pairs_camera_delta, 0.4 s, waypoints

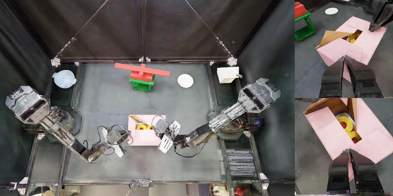R 47 176 910, -59 0 81, 51 -77 38, 0. L -92 168 900, 69 -36 63, 63 72 -28, 0. Camera 1033, 1 -42 -91

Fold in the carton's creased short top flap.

R: position x=+1 y=-2 z=+4 rotation rx=+0.2 ry=+1.0 rz=+0.2 | L: position x=+28 y=+11 z=+12 rotation rx=-5.4 ry=-4.4 rz=+1.0
